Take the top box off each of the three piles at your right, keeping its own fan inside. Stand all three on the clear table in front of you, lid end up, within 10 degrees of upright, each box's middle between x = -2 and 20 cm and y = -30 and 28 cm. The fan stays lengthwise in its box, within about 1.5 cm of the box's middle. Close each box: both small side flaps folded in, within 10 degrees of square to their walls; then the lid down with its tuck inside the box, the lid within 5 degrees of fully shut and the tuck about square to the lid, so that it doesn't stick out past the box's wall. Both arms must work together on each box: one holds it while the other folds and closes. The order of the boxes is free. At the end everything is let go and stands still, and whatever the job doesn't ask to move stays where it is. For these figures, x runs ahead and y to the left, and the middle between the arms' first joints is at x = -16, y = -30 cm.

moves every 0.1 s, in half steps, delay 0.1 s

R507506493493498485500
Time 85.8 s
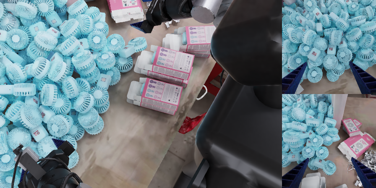C571 R496715395427561530538500593104e590707352 L426715279445560558571498570104e515699212

R515512486486494471500
R519510481485494469500e466474581
R526518474484494467500e478472578
R531522471488492465494
R529522470486494466494
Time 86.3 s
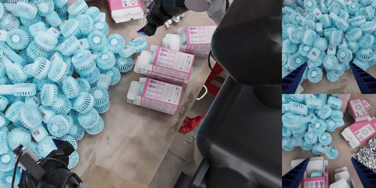C571 R502719389444581517534504594103e583701367 L426715279445560558571498570104e515699212

R535526476487492464494e507416616
R533524474488492465500e492424585
R533522474488494465500
R531524471486494466500
R531522474486494466500
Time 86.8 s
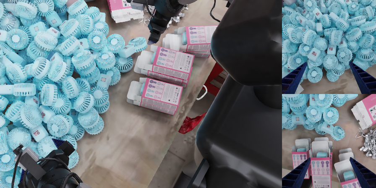C571 R511725380472596501529508595096e582683391 L426715279445560558571498570104e515699212

R533522474485494465500e469450529
R533522474486494466500
R530522476488496470500
R518514484492498479500e478474509
R514510489492498484500e480474510
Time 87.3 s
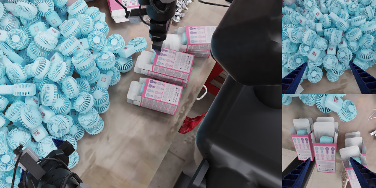C571 R519731373501599487527512595096e574675395 L426715279445560558571498570104e515699212

R517512489494498483500
R516512488495498484500
R510508486494496487500
R508506490494498490500e486472508
R506506491494498490500e483468511
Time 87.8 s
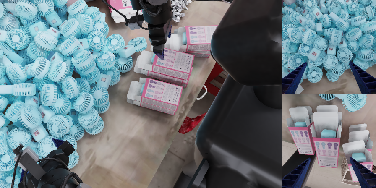C571 R523733369514597481527515595096e569672395 L426715279445560558571498570104e515699212

R510506501496498486500
R508506495495498484500
R507506493492498484500
R506504494494498487500e475474502
R502502496499500494500e485472507
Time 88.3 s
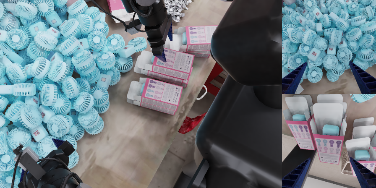C571 R525734367527593475527517595096e564668395 L426715279445560558571498570104e515699212

R501500506
hold
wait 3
R507520493
R517540485
R522548482
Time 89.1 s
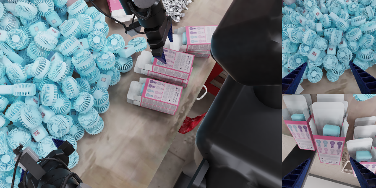C571 R526737367528593476527517595096e563666396 L426715279445560558571498570104e515699212

R515540483e502496503
R513532487e499486506
R511524498
R508520495
R506518494
